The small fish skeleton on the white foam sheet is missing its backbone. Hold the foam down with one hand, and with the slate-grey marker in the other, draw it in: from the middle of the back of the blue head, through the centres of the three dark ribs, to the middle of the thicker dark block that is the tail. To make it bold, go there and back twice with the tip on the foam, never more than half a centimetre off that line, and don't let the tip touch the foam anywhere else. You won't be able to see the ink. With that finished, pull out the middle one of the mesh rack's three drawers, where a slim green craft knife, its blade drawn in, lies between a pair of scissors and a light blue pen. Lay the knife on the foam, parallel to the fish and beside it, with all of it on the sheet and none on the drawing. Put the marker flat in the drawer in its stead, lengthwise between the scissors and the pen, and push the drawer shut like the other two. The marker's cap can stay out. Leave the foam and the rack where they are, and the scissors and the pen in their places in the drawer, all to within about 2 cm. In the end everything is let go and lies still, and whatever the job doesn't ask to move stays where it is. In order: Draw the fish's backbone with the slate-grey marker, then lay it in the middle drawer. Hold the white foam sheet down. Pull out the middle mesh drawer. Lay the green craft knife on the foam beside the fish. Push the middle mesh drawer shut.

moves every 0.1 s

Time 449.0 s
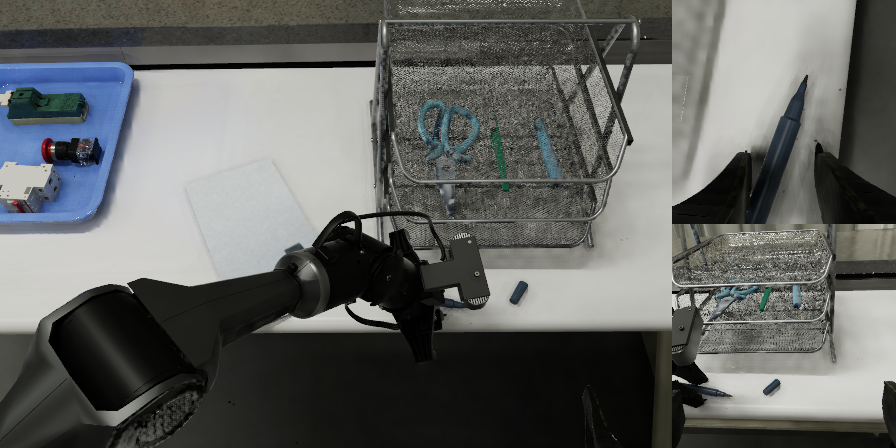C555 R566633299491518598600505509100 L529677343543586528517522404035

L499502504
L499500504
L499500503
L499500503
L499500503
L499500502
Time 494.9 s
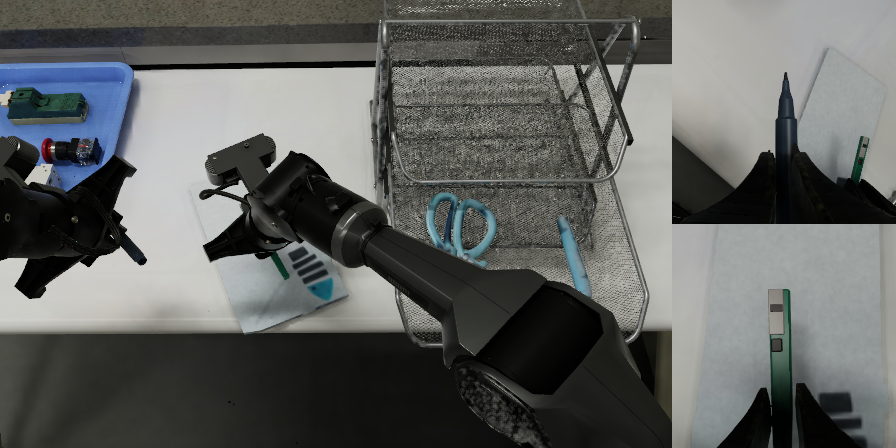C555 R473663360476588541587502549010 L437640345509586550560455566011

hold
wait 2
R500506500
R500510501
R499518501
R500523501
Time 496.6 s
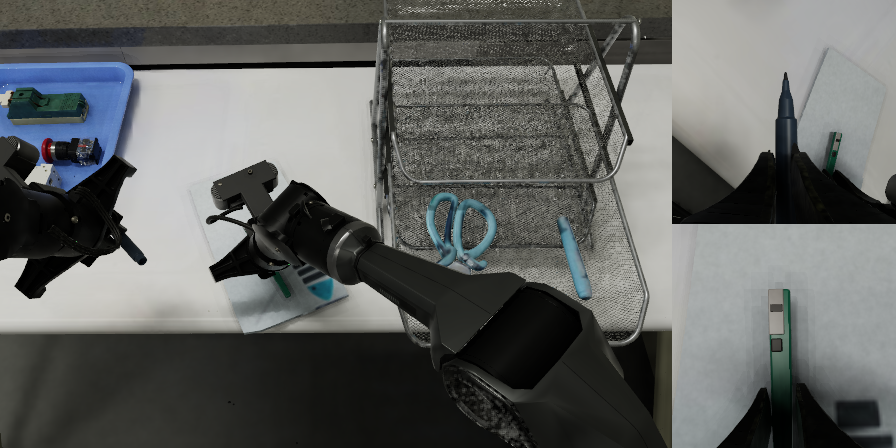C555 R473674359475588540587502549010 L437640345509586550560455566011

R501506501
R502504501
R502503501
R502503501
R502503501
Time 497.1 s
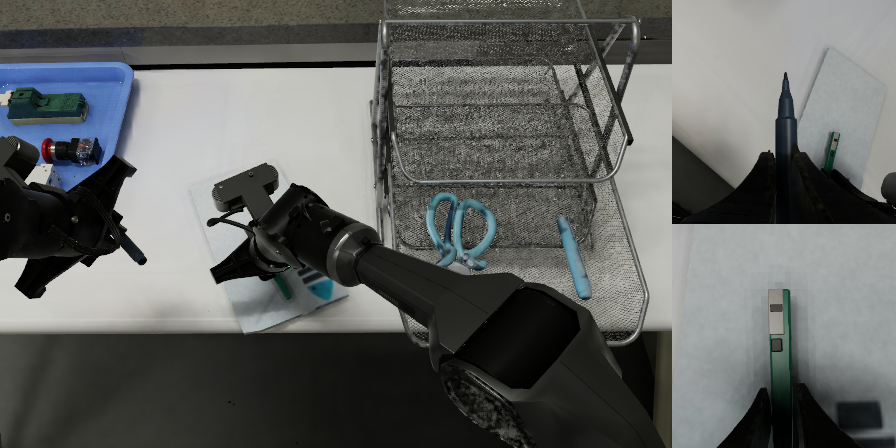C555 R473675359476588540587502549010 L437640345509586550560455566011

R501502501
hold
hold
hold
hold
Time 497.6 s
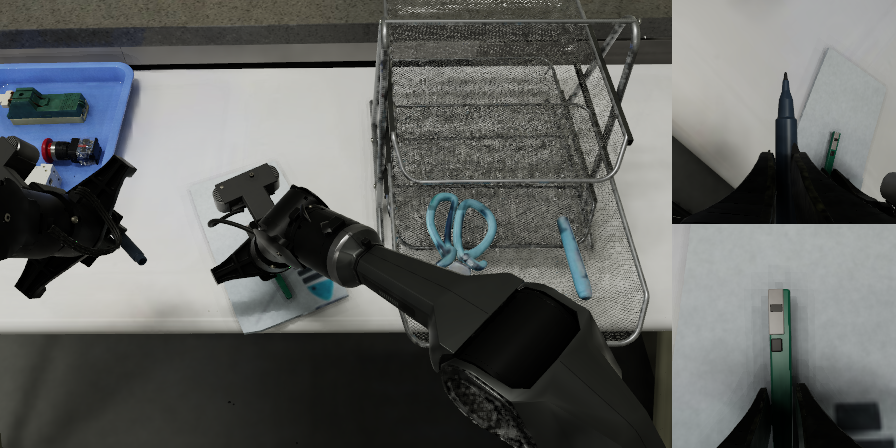C555 R473675360476588540587502549010 L437640345509586550560455566011

R500501500500500500519
R500502500500500500519
R500502500500500500514
hold
R501498499
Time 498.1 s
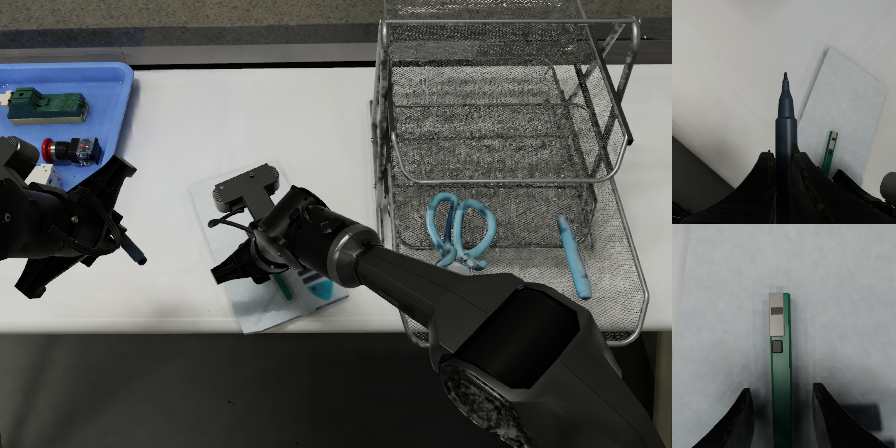C555 R473675360476588541587502549027 L437640345509586550560455566011

R501494499
R502484498
R503473496
R509458490
R514447485500501501500
R525439474499502501500
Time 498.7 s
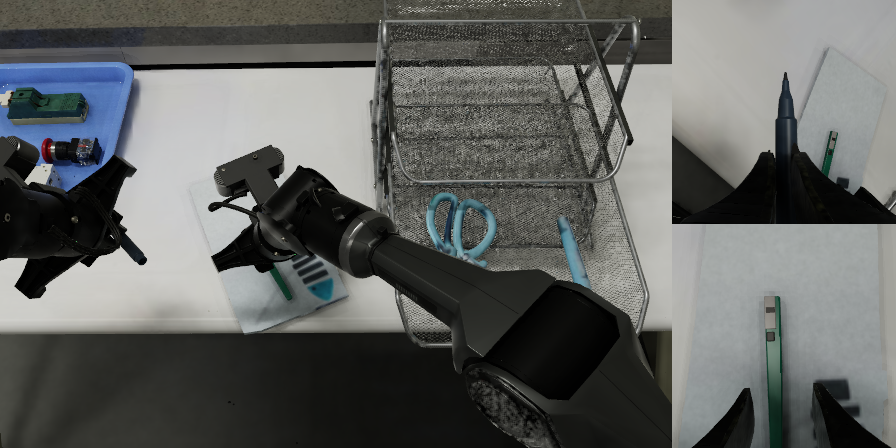C555 R476663357476588542588501548027 L437640345509586550560455566011

R534437466498502501500
R542437460497503500500
R546439458496505501500
R554449457495506500500
R561459457493508500500
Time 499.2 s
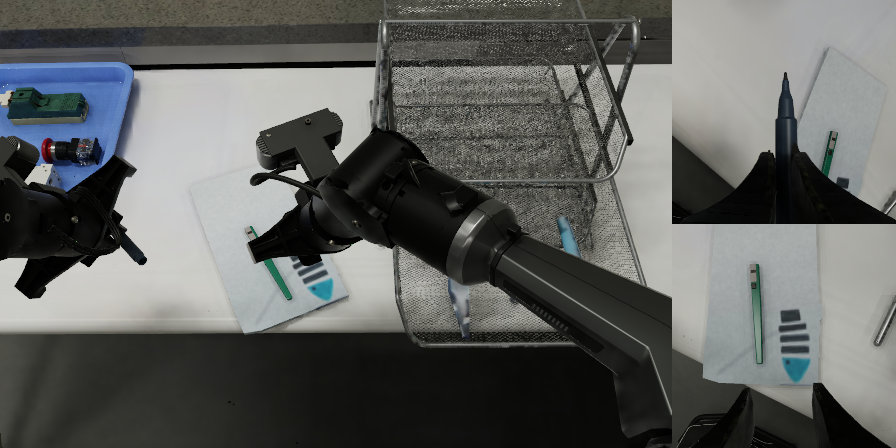C555 R494634341476587542590504544027 L437640345509586550560455566011

R569478458491510498500 L509499501499503500491
R573492459490511497500 L518498501499505501491
R575512460488511497500 L541496501498510502491
R575526462487512496500 L558495499497514502491
R572538462487512496500 L574493498497518503491
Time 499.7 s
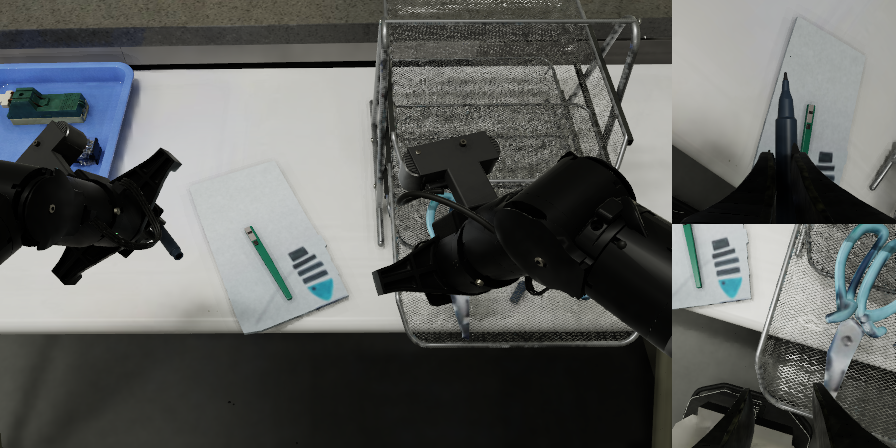C555 R524629325483591538596506528027 L452637347514586548569456558011

R569544463488511496500 L582491497497519504491
R564547463489511496500 L586490494499519505491
R560547463490511497500 L585490493500519506491
R557545462492512497500 L583490491501517506491
R555543461493512497500 L580490490502516506491
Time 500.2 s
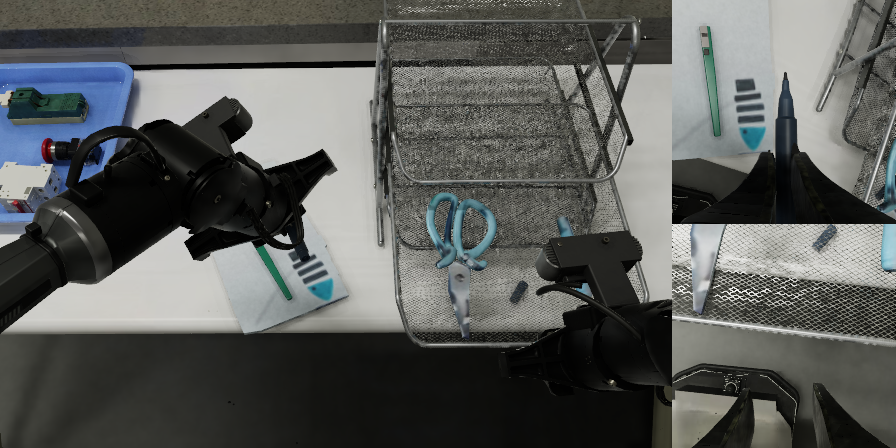C555 R552642308491593535599505511027 L488634345522587543584461537011

R548539464494511497500 L577491488504515506491
R542535466495510496500 L574492488505514506491
R530528474495508497500 L570494488506513505491
R521522481494506498500 L567494489506512504491
R511517490493503498500 L562495491507511503491
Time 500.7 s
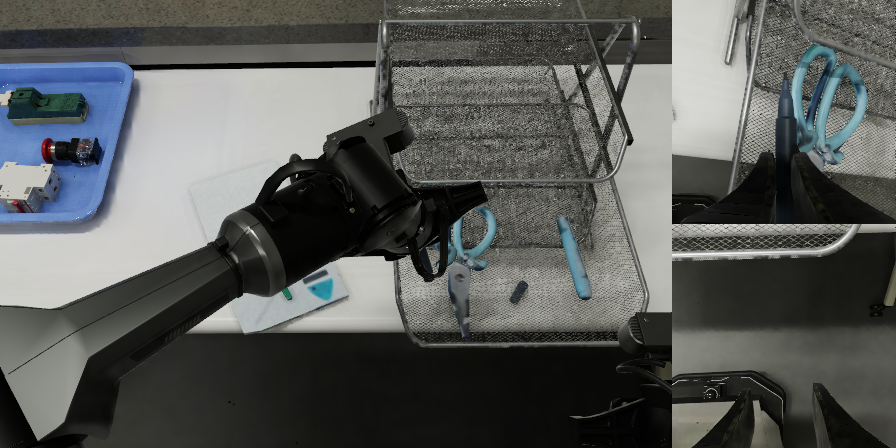C555 R566649297499592539600502499027 L521636341526586543592464516011

R504515494492501499500 L558495492508510503491
R500514496491501500500 L552495495509509502491
R500514496491501500500 L548495497509508501491
R500514497491501500500 L540493500509506499491
R500514497491500500500 L534491502509505499491
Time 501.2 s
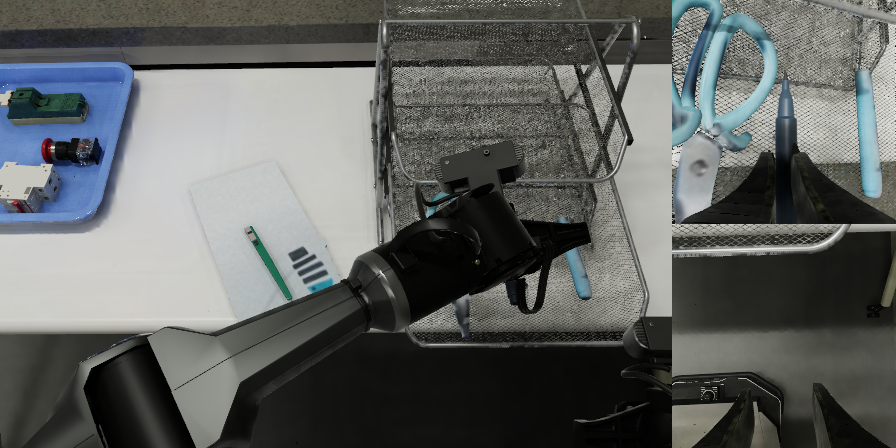C555 R567649297500592539600501498027 L545643339530584546594465502011

R499512497492500500500 L522487503508504499491
R499510497494500500500 L513482503508503499491
R499506498496500500500 L504477502506502499491
R499504498 L499473502506501499491
R499502499 L497471501505501499491
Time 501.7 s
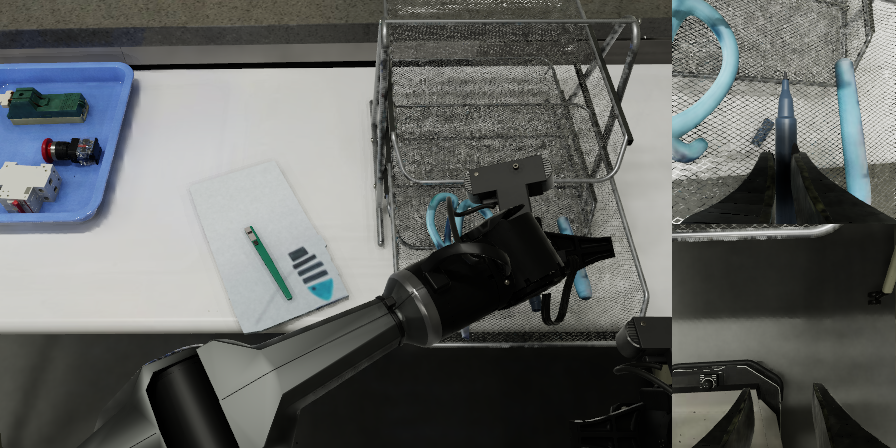C555 R567652297500594534600501498027 L550647340532582547594465498011

L496471500505501499491
L496471500505501499491
L496471500505500498491
L496474500504500498491
L497481500503500499491
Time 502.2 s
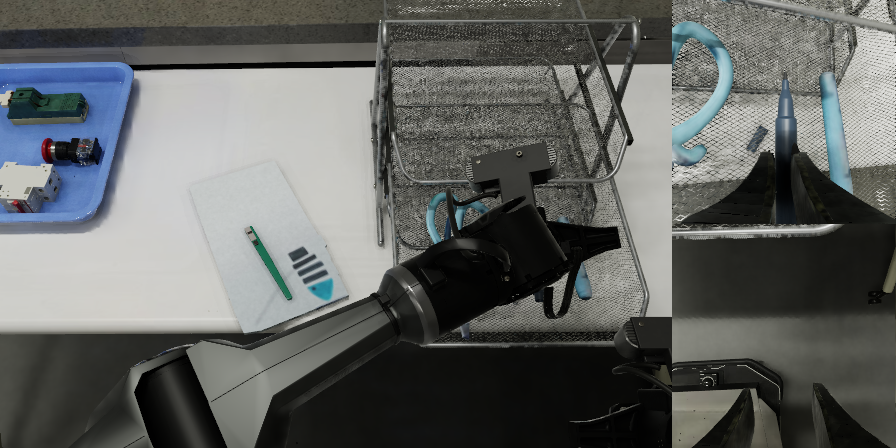C555 R567652296499594534600501498027 L550641340533580550593464496011

L498492500
hold
hold
hold
hold
L502503502
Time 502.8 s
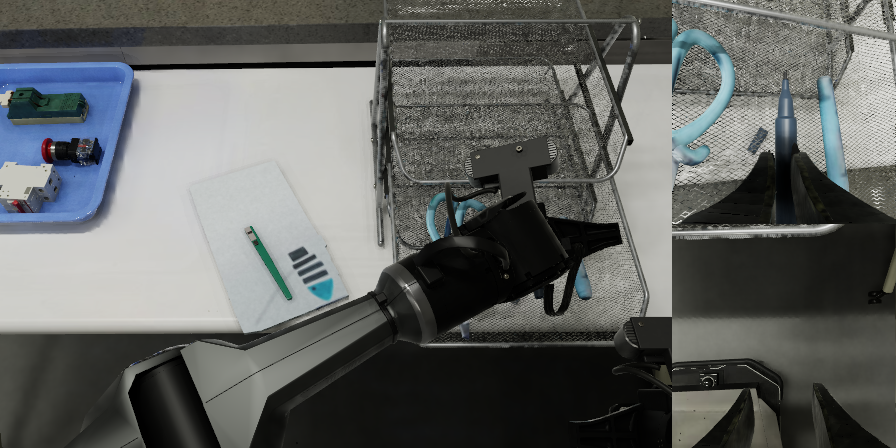C555 R566652296499594534600501499027 L550640340533580551593464496011

L503506504
L505513508
L506519510
L504516509
L503515509
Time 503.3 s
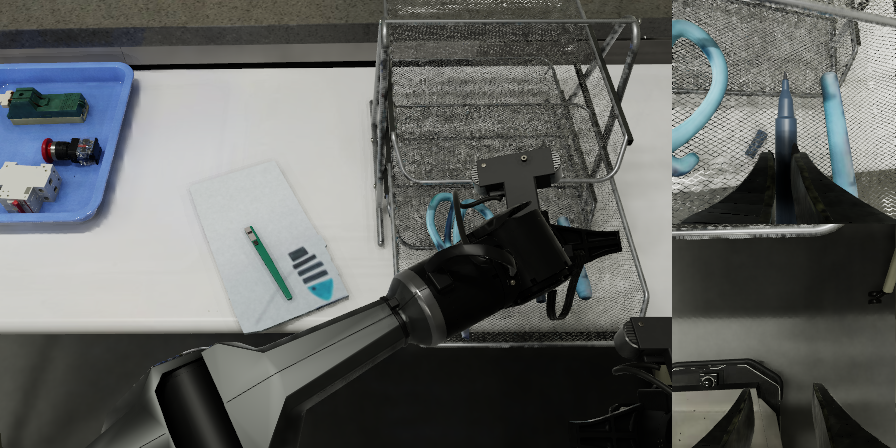C555 R566652296499594534600501499027 L552645342532580550594466495011

L503512509
L504510510
L503507509
L502506509
L501505508
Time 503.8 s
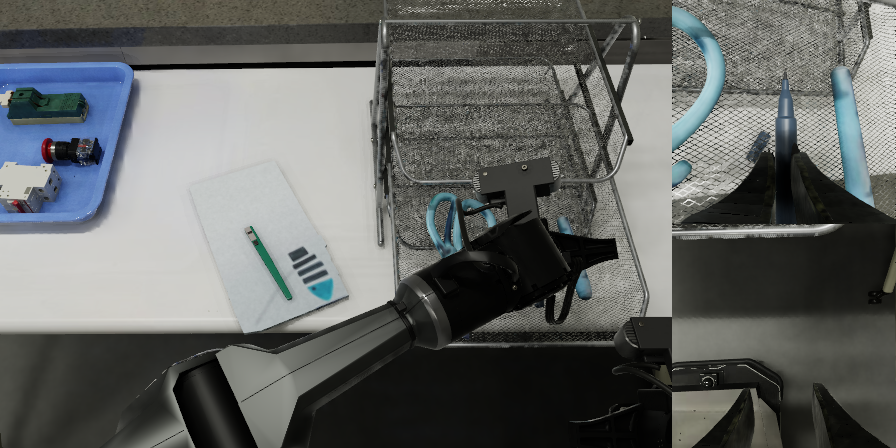C555 R566652296499594534600501498027 L553650343531581550594466495011

L501505508
L501505507
L500506507
L499507507
L499506506
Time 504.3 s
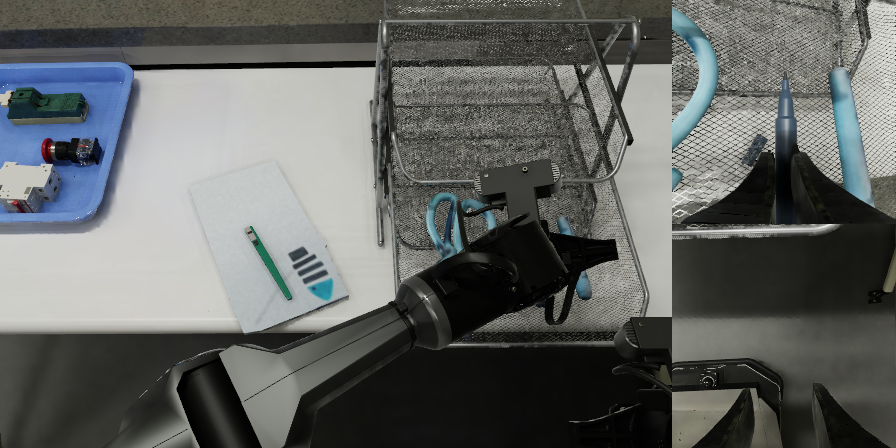C555 R566652296499594534600501498027 L554651343533580550594465494011

L498505506
L498503506
L498502505
L498502505
L498502505
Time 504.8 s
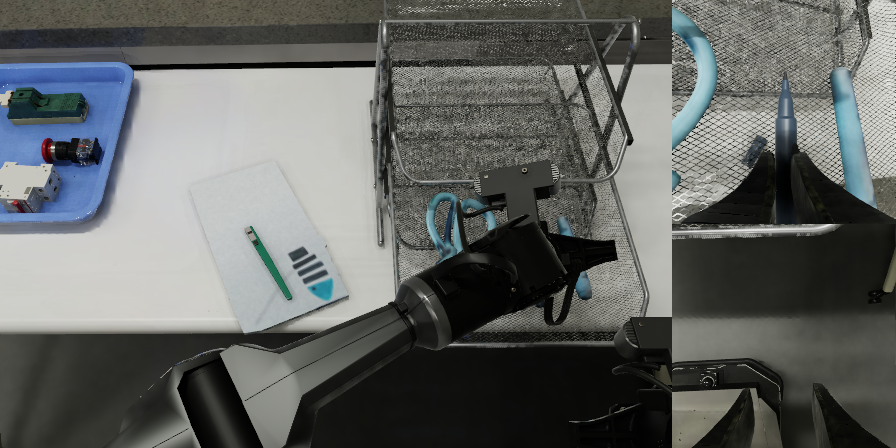C555 R566652296499594534600501498027 L554652344533580550594465494011

L498502505
L498502504
L498502502
L499502501
hold
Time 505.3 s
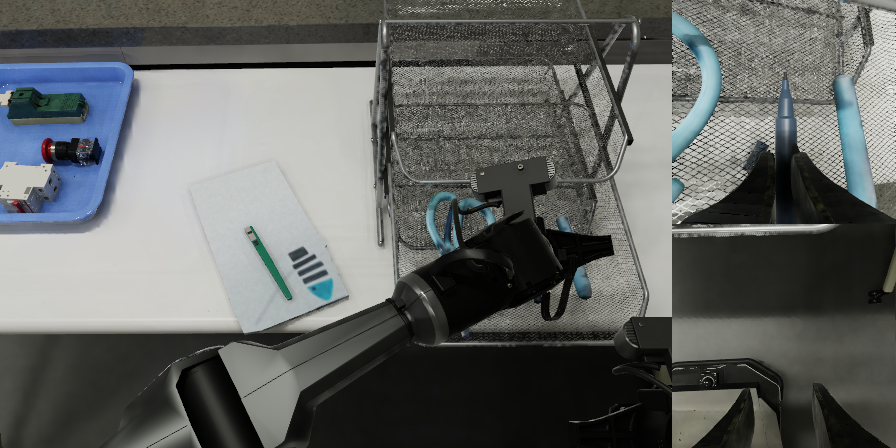C555 R566652296499594534600501498027 L553652345533580551593464495011

hold
L500501499500500500517
L500502500500500500517
L500501500499500500512
L501496500
L501497500
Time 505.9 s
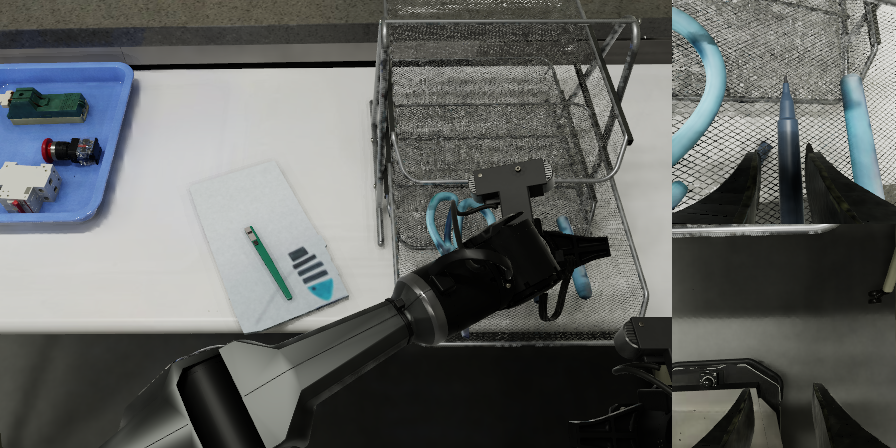C555 R566652296499594534600501498027 L553653345532580551594465495025

L501497498
L501497498
L501498498
L500494497
L499491496
L497482493
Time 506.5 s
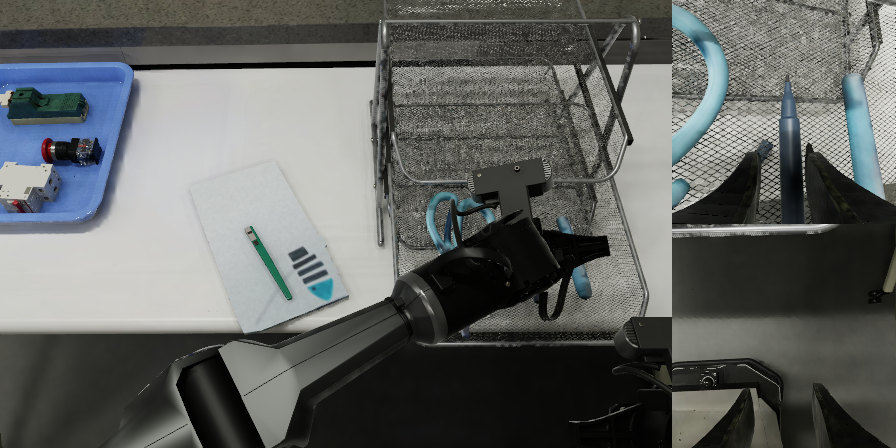C555 R566652296499594534600501498027 L553652345532580550594465496025

L496473491
L486461490500499499500
L477456490499498499500
R497501502 L458455491496496500500
R493502505 L442459495494493500500
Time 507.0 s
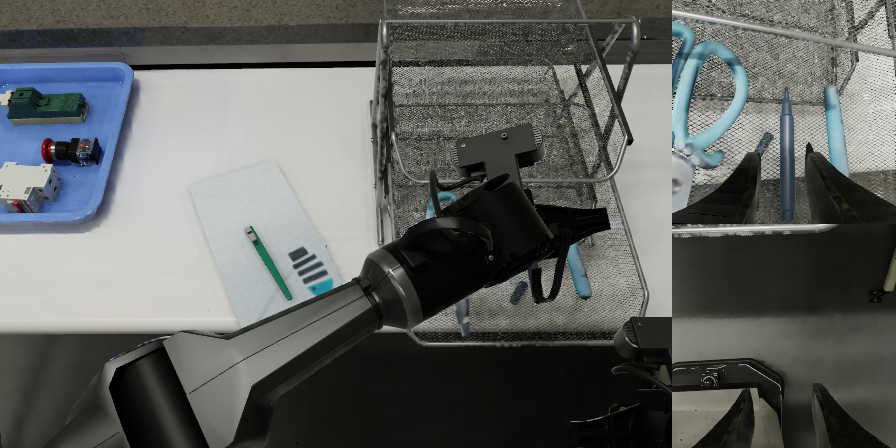C555 R566652296499594533600502498027 L544636342532581549593463500025

R483504511 L425470499492490501500
R476505519 L416480502491488501500
R468504526 L413494502491487501500
R463503530504500500500 L414503501491486501500
R465502529504500500500 L415512500492487500500
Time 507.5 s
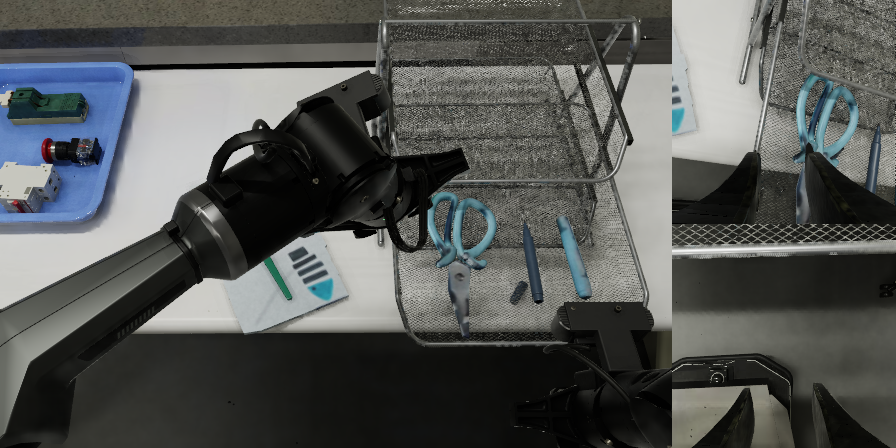C555 R554657302500596529600501498027 L508625343523586546591464522025

R468501526504500500500 L417518499492487499500
R476499521504500500500 L418524496494487499500
R483498516504499500500 L420527494495487498500
R492495511504499500500 L422530491496487498500
R497494509504499500500 L423532490497487498500
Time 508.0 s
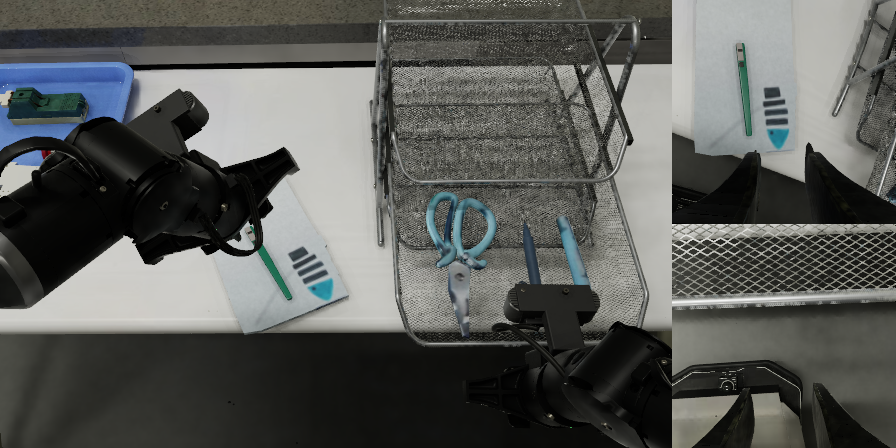C555 R547659307500596530600501497027 L472628340516587547583462541025

R499493507504499500500 L426533489498487498500
R499493507504498500500 L428533488498486498500
R499493507504498500500 L435531489499486499500
R500493507504498500500 L441529490499487499500
R500494505503498500500 L458525493499490499500
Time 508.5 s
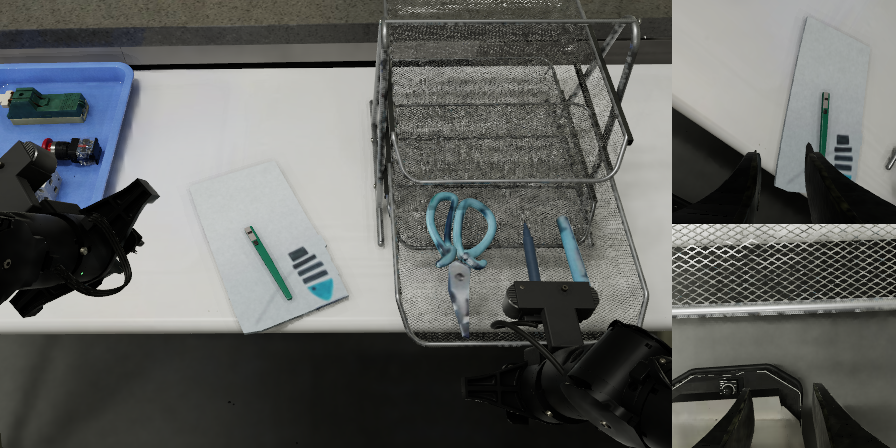C555 R546658308500595531600501497027 L443633335509584553572458555025

R500495503 L472523496498493499500
R500496502 L488521500497497500500
R500497502 L496520502496499500500
R501498501 L501520502495500499500
L502520502495500499500
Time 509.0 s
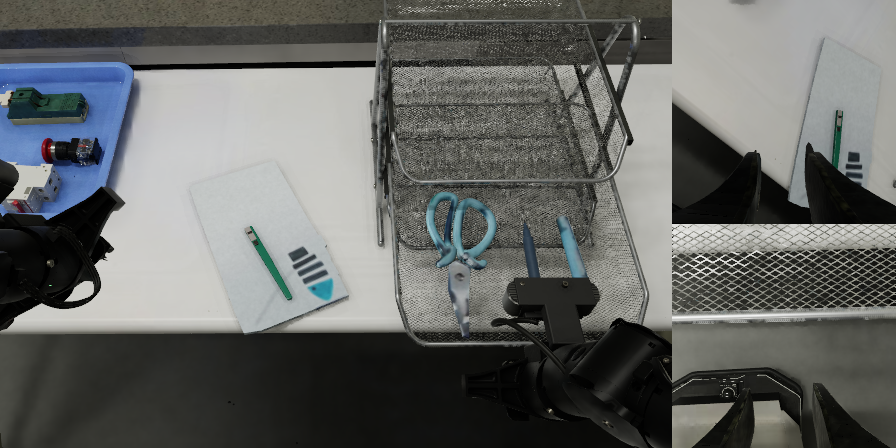C555 R546657309500595533600501498027 L437633334507583555570456557025

L502520502495500499500
L502520503495500500500
L502518503495500500500
L502513501496500500500
L501507500
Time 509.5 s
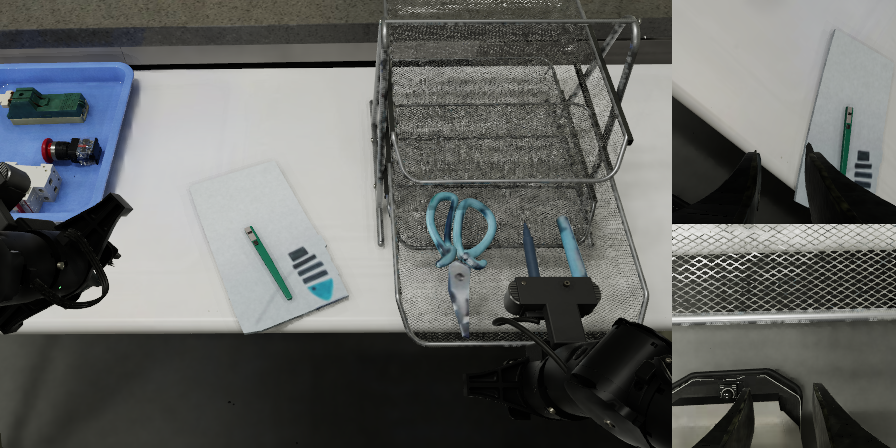C555 R547657309500594533600501498027 L438637334507585552569458559025

L501503500
hold
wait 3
R500501502
R499501506
R499502514
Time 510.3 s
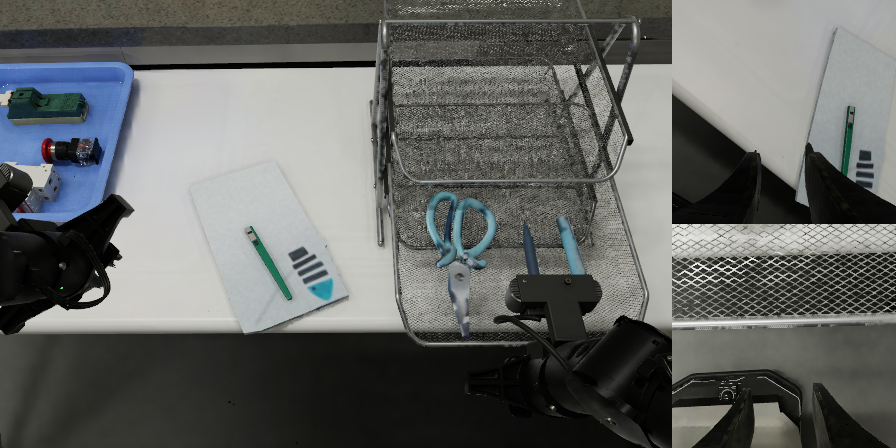C555 R547657310500594533600501498027 L438638334507585552569459559025

R498503522
R498503532501500500500
R498503538503500500500
R498501543504500500500
R497499546506500501500
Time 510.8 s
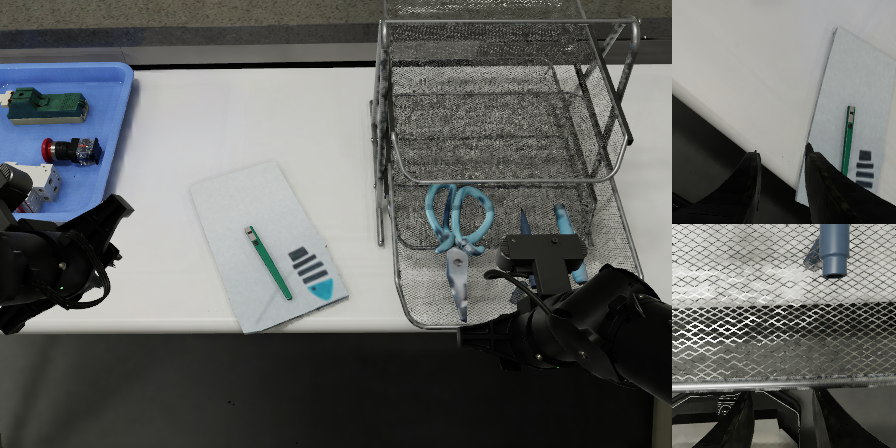C555 R547658323501594534600500498027 L438638334507585552569459559025

R497498538505500501500
R498497538506499501500
R498495541506499501500
R498495537506499501500
R498493539507499501500
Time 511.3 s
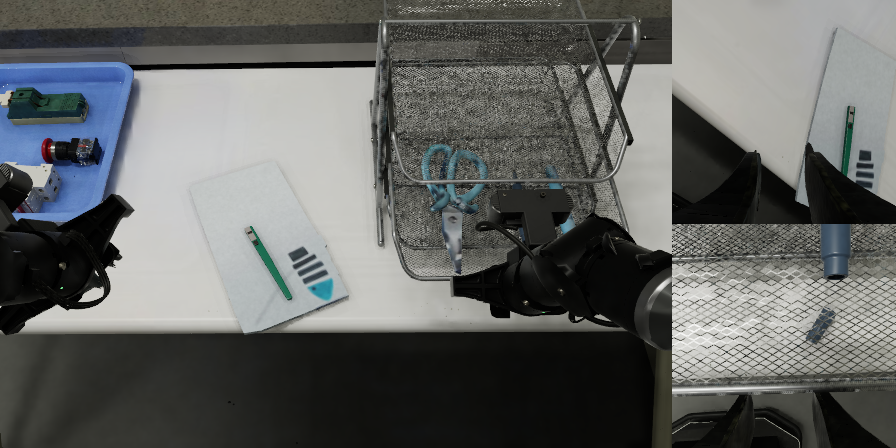C555 R547659338501592539600500498027 L438638334507585552569459559025

R498493538507500501500
R498493532506500501500
R498492529506500501500
R498491526506499501500
R498490522505499501500
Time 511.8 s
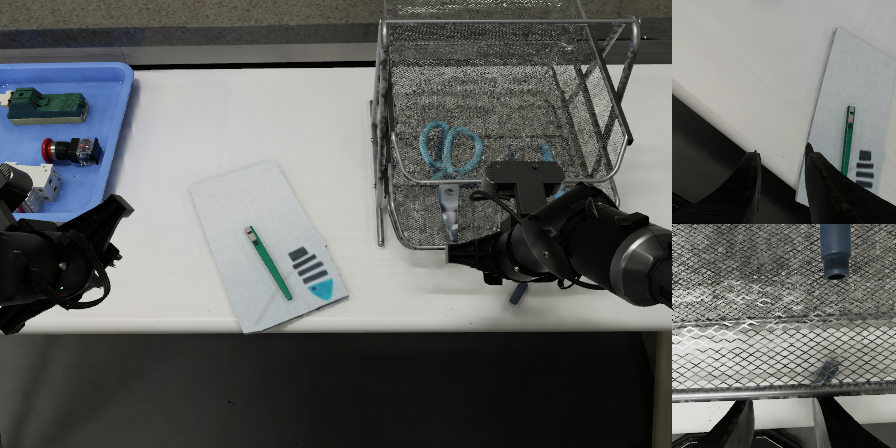C555 R547660348501591541600500497027 L438638334507585552569459559025

R498489520505499502500
R498489518505499502500
R497489517505500502500
R497489516505500502500
R497489515505500502500
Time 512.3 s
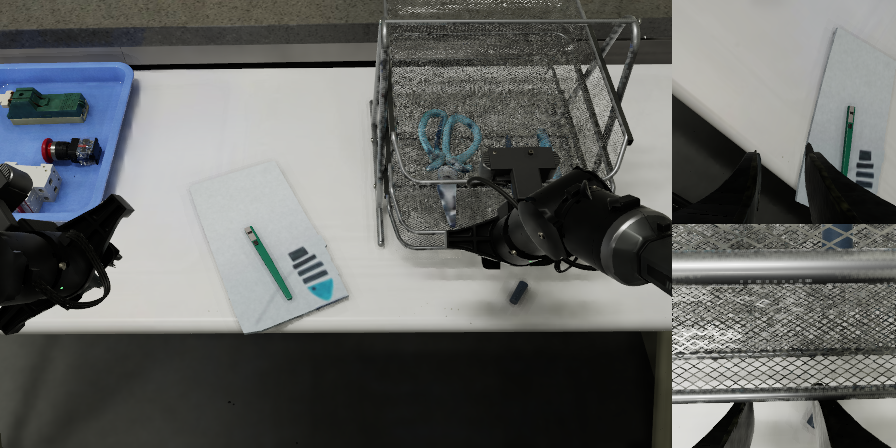C555 R547660353501591542600499498027 L438638334507585552569459559025

R497488514505500502500
R497488512504500502500
R497488511504500502500
R497487510504500502500
R497487508504501502500
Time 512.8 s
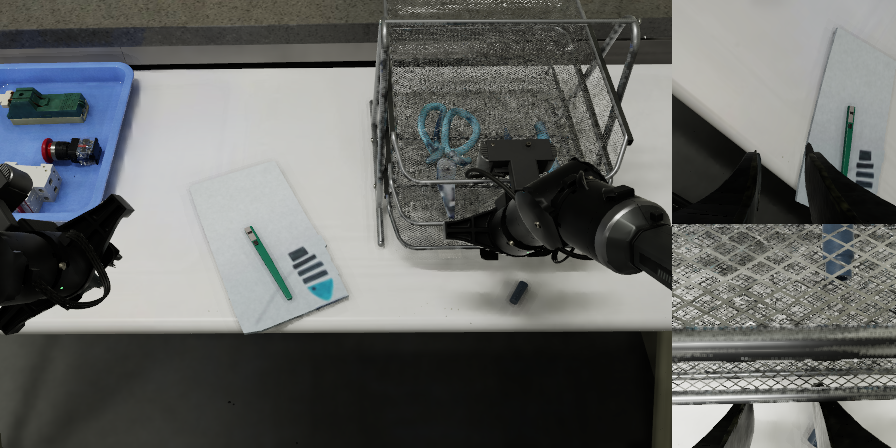C555 R547660356501590543600499498027 L438638334507585552569459559025

R497488506504501503500
R497488505504500503500
R497487505504500502500
R497487505504500502500
R497488505504500502500
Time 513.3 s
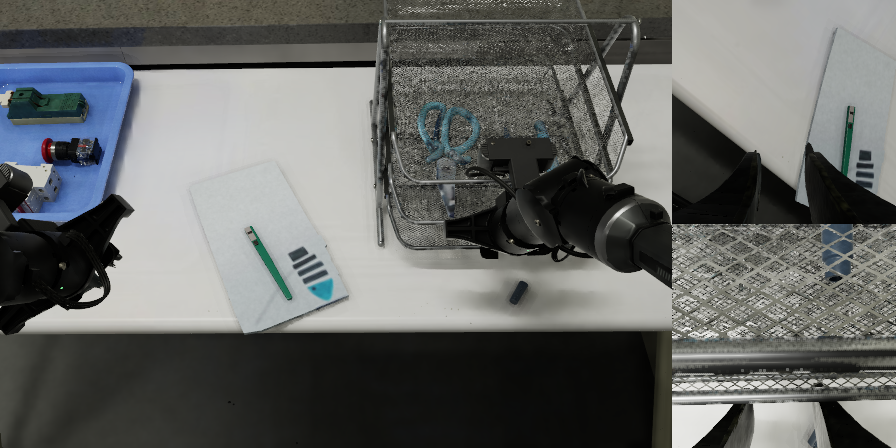C555 R547660357501590543600499498027 L438638334507585552569459559025

R497488504504500502500
R497489504504500502500
R498491503503500502500
R498492503503500501500
R498493503
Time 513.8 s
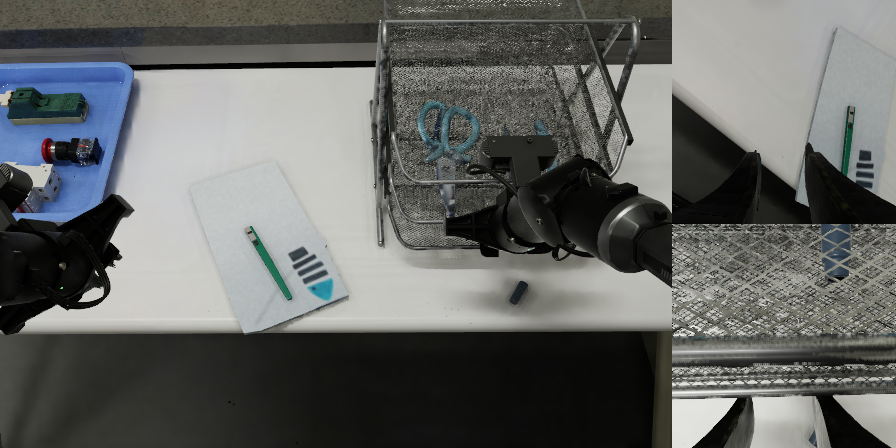C555 R547659356501590543600500498027 L438638334507585552569459559025

R498494504
R498495504
R499496504
R499496499
R499496494
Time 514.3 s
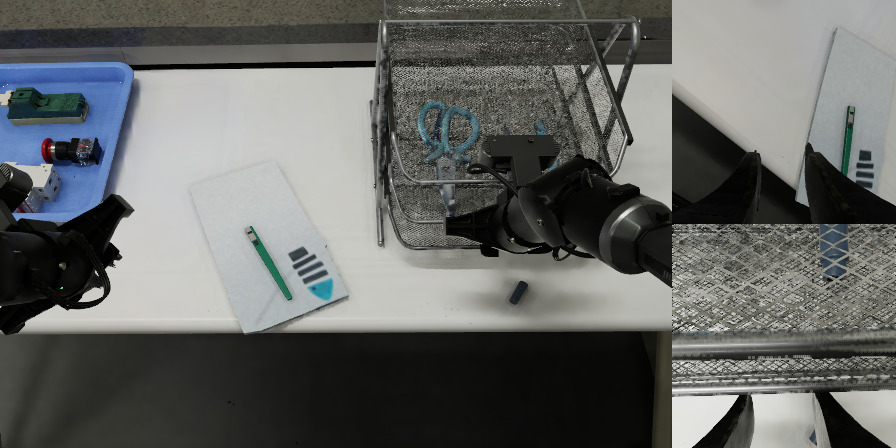C555 R547658356500590544600501498027 L438638334507585552569459559025

R501494481
R503494469
R510491453
R516494439494500498500
R521497434491500496500
